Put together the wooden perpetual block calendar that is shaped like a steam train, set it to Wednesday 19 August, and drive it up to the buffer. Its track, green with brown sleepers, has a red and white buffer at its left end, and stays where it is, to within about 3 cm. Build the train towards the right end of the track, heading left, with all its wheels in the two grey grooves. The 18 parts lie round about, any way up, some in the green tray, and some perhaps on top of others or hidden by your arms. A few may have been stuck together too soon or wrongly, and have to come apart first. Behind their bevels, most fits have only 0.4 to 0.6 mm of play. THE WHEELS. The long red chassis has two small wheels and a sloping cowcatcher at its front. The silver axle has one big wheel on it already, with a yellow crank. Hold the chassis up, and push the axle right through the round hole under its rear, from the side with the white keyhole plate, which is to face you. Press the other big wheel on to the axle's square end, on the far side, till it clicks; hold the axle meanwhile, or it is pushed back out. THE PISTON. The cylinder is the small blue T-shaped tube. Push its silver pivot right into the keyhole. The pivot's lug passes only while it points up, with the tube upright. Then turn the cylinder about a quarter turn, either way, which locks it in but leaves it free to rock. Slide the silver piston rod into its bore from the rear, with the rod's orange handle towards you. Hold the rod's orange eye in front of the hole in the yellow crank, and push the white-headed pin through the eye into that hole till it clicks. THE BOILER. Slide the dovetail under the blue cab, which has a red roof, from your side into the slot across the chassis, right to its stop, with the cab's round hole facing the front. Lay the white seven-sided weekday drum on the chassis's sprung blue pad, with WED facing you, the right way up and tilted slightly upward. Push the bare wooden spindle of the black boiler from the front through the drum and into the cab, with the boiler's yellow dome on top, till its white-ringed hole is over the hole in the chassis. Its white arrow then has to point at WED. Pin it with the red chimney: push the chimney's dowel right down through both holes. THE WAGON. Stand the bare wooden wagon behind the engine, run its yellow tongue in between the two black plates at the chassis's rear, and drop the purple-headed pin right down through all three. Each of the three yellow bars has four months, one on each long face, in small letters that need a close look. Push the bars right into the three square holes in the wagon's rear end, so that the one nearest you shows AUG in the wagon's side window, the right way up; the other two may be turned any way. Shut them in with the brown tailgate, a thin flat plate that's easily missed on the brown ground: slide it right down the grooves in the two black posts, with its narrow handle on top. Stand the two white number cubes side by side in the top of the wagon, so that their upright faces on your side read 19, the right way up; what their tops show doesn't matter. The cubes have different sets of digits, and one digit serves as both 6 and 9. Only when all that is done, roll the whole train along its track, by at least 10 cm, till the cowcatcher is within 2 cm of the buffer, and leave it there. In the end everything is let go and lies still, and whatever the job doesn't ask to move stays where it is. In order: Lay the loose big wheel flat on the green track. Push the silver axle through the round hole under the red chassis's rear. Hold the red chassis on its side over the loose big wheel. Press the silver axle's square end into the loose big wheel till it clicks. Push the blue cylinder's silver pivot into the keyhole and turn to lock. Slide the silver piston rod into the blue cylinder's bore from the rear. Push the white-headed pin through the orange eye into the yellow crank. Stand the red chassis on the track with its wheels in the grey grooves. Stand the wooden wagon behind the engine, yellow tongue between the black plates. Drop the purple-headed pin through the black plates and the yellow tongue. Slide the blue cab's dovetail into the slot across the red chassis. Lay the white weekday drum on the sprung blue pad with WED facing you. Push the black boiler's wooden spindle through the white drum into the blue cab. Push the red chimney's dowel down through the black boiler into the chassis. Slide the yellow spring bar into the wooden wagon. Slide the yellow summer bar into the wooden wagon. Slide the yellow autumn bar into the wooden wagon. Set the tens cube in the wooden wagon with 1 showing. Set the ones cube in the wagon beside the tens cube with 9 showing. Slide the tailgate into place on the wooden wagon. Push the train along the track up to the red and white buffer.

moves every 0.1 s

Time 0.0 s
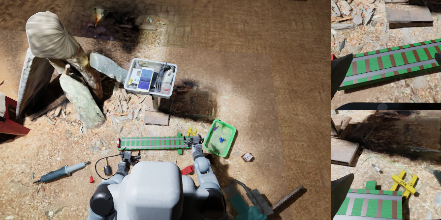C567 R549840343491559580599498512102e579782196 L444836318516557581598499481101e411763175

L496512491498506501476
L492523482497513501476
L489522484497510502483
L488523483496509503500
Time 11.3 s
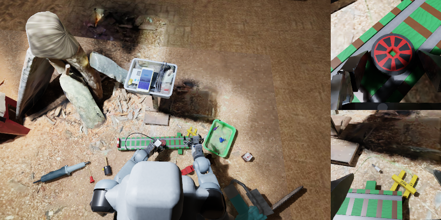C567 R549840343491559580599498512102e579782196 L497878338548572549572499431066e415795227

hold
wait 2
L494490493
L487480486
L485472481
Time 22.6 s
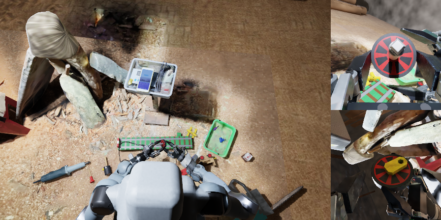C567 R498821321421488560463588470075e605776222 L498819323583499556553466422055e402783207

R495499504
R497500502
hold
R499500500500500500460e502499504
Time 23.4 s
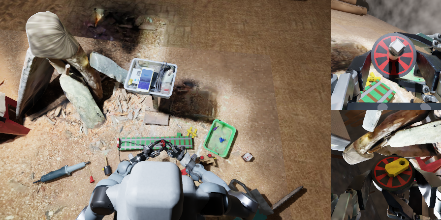C567 R497821322421488560463588470056e605776224 L498819323583499557553466422055e402783207

R500501500500500500460
hold
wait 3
L500500500500500500514
L500500500500500500514
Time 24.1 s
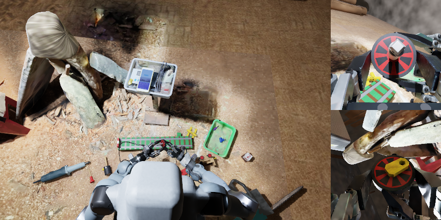C567 R497821322421488560463588470056e605776224 L498819323583499556553466422056e402783207

L500500500500500500512
hold
hold
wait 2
L494500496
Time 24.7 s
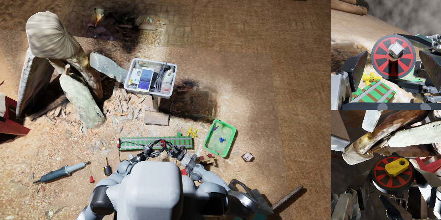C567 R497821322421488560463588470056e605776224 L498819323583499556553466422068e402783206

L489500493
L490502493
L492501494
L493500494
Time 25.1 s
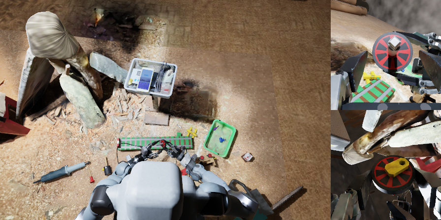C567 R497821322421488560463588470056e605776224 L495819321583499556553466422068e400781205

L492501495
L493501495
L493501495
L493501495
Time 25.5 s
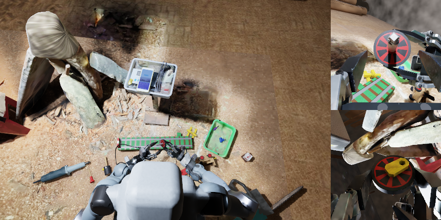C567 R497821322421488560463588470056e605776224 L492819319583499556553466422068e398779204

L494500496
L496500497
L498500499
hold
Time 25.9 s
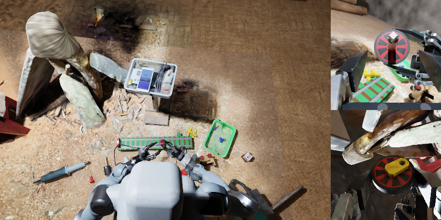C567 R497821322421488560463588470056e605776224 L491819319583499556553466422068e397778203

hold
L493501493497499501473
L487502485494499502473
L496504485488497505480
